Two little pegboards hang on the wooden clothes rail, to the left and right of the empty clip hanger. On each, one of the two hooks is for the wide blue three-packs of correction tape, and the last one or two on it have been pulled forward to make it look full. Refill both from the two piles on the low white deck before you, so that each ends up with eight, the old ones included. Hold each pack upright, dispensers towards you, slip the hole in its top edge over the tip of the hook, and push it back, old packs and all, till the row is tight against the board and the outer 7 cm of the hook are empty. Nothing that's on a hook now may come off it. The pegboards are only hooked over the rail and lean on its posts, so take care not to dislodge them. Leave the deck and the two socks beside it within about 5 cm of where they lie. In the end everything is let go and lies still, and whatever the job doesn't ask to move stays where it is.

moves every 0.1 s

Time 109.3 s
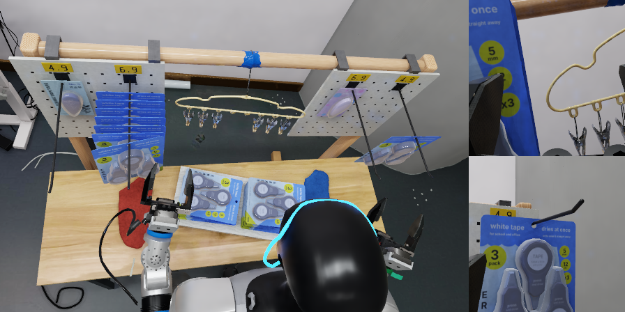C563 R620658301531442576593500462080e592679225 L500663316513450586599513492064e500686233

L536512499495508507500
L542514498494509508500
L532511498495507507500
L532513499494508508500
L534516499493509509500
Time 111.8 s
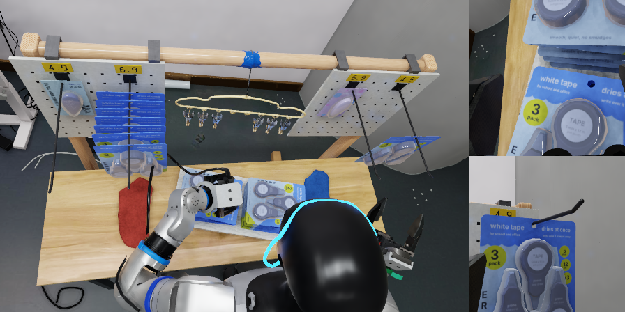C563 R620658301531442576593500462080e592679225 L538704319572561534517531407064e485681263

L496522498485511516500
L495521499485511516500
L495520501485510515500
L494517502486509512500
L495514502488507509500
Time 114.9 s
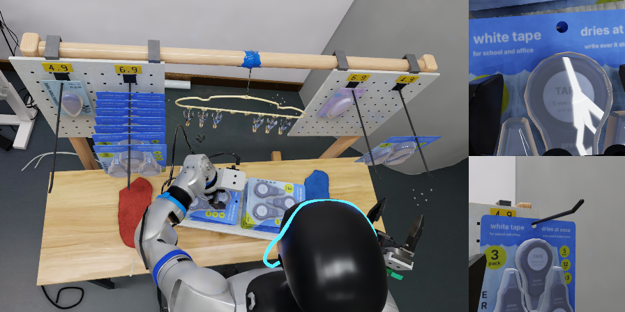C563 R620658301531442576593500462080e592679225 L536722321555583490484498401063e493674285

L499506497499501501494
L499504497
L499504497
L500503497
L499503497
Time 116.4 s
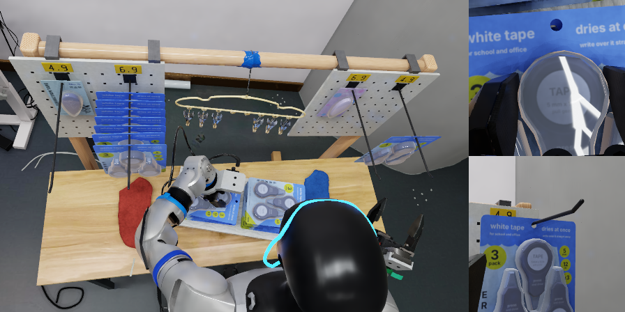C563 R620658301531442576593500462080e592679225 L535723320555583489484498401046e493674284

L500476501498500489490
L501479501498500490490
L502486501500500494490
L503493501500500496490
L502494501
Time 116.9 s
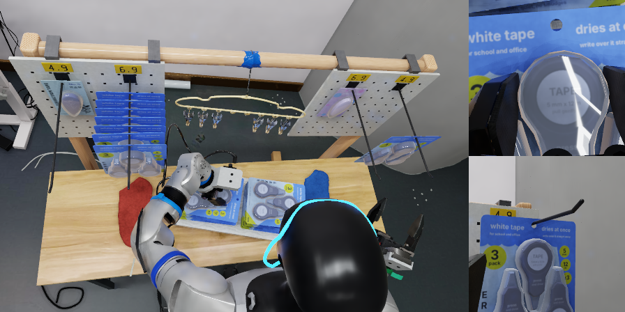C563 R620658301531442576593500462080e592679225 L535719320561578488484497401046e491674284

L501495502e497495503
L501496502e497495503
L501497502
L501499500
L500499501
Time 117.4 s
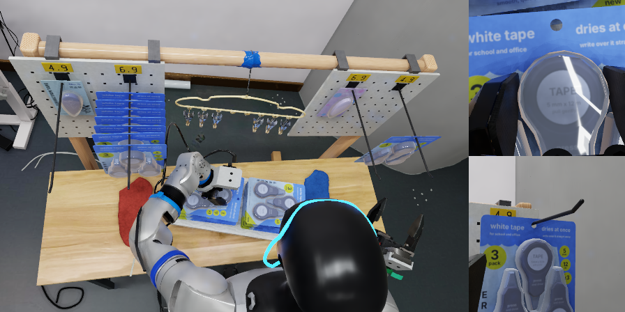C563 R620658301531442576593500462080e592679225 L535718320562577487484497401046e490673284

hold
hold
hold
hold
L501493497503497501490
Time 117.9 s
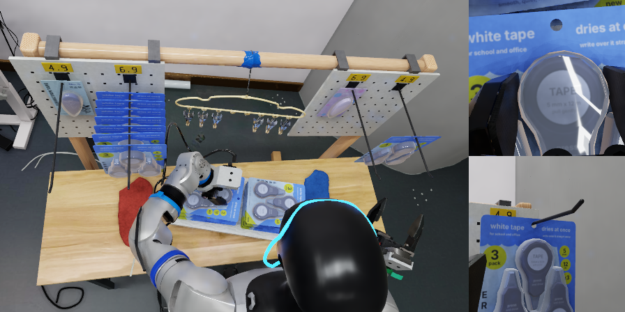C563 R620658301531442576593500462080e592679225 L535717320562577488484498401046e489673283

L503487493506494502490
L505478488510490498490
L508473486513487494490
L506471489514486489490
L506470492514487486490
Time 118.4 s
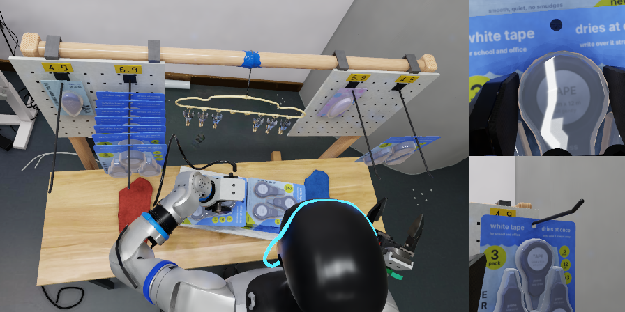C563 R620658301531442576593500462080e592679225 L537710315567574510501512401046e482674273

L501473496514487485490
L498474497514487484490
L495476499513487484490
L493476500514487484490
L489478499513487484490
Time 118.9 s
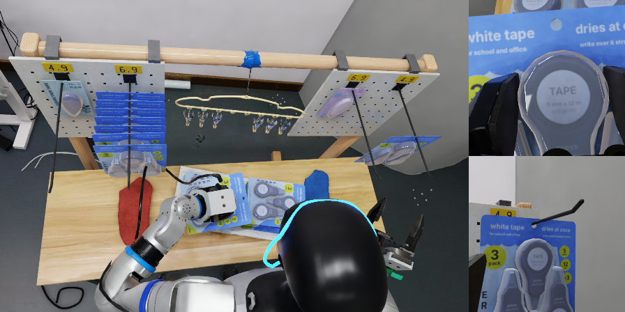C563 R620658301531442576593500462080e592679225 L535702313576556533523525406046e478676259

L487478498513487484490
L485478497514487484490
L483478495514487484490
L481478493513486485490
L479478492513486486490
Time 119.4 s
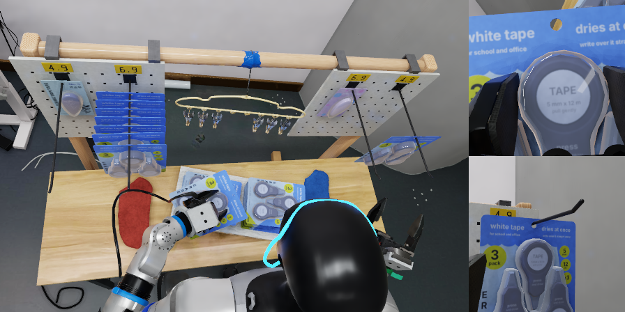C563 R620658301531442576593500462080e592679225 L527694310575529560551533420046e480676239

L477479490512485486490
L476478488512486486490
L475479486512485486490
L475479485512485487490
L474478484512485487490
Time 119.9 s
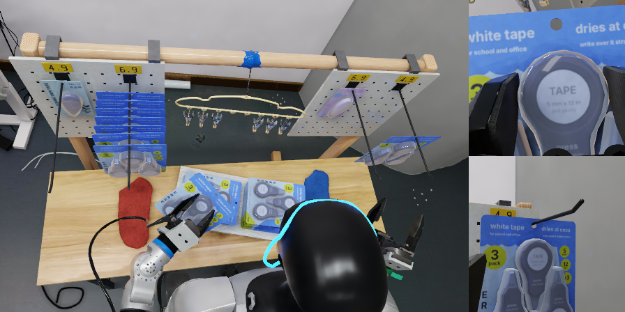C563 R620658301531442576593500462080e592679225 L517685305562501579574534441046e488674225

L474478483511485487490
L473478482510485486490
L472479482510485486490
L471479482510485487490
L470479482510485487490
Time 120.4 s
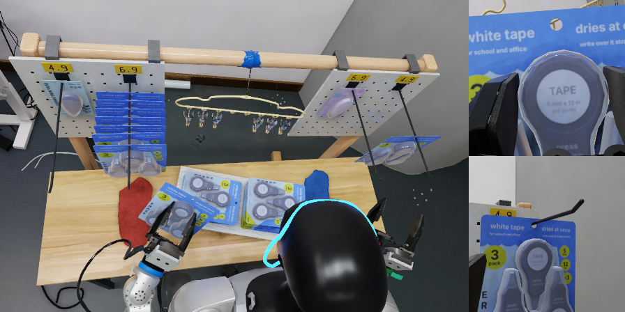C563 R620658301531442576593500462080e592679225 L506676300542479588589527463046e495672218

L469479481510485487490
L469480481510485487490
L468479481510484487490
L467478482510485487490
L469479485509486488490
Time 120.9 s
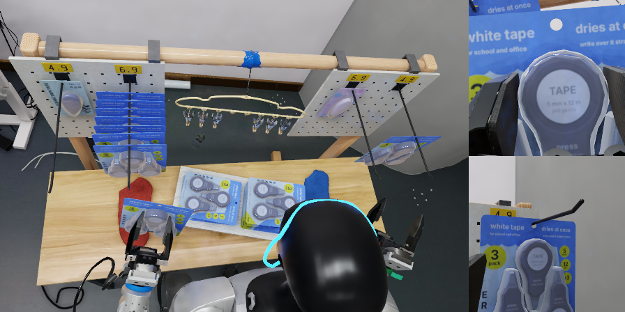C563 R620658301531442576593500462080e592679225 L491666292514455588599511490046e500671215

L472480487509488489490
L478483491507490491490
L482485495505491493490
L488489500503494495490
L491493503501496496490
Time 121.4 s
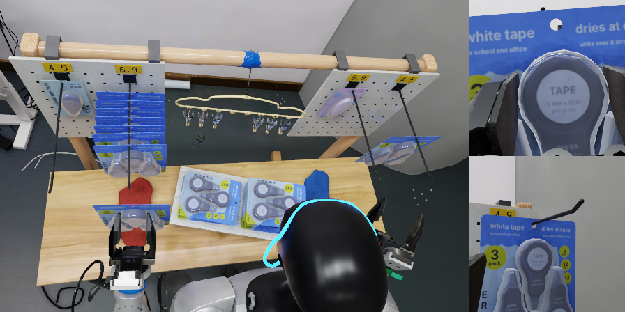C563 R620658301531442576593500462080e592679225 L482658291496444583600500504046e500672215

L495498505500498498490
L499500506
L501502503
L502504502496500501490
L503503502496500502490
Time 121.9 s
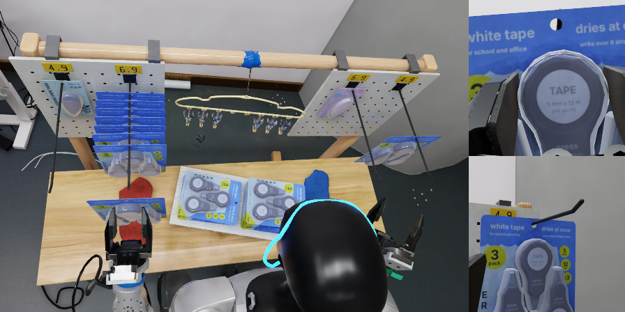C563 R620658301531442576593500462080e592679225 L480657293493443582600497507046e499674217

L503503501497501502490
L504502500498501502490
L504502499
L503503498
L503503498497500501490
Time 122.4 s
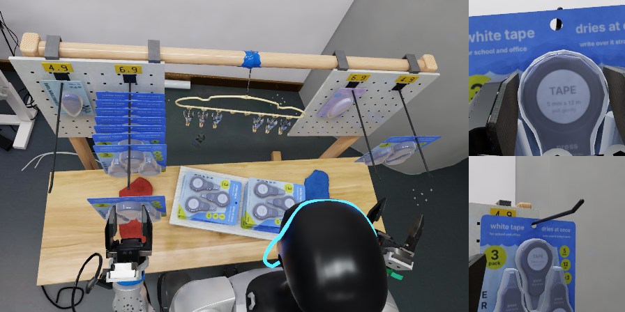C563 R620658301531442576593500462080e592679225 L480657294493443582600497507046e499674217

L503503498497500501490
L503502499
L502501499
hold
hold
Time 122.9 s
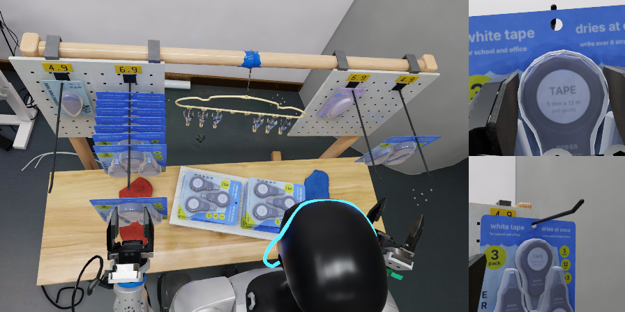C563 R620658301531442576593500462080e592679225 L481658293494445583600499506046e500673216

hold
hold
L500497501
L500494501
L500491502
L499489503
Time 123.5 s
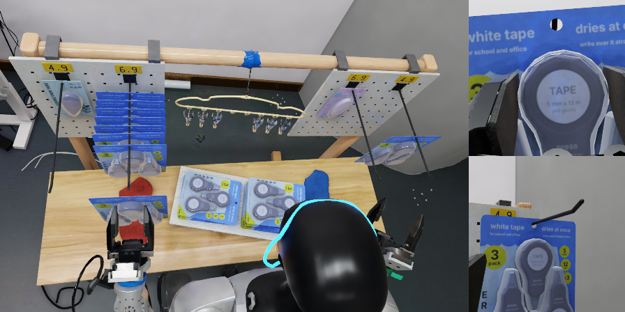C563 R620658301531442576593500462080e592679225 L481656293493445583600498507046e499672216

L499491503
L499494503
L499497503
L499498504
L500498504
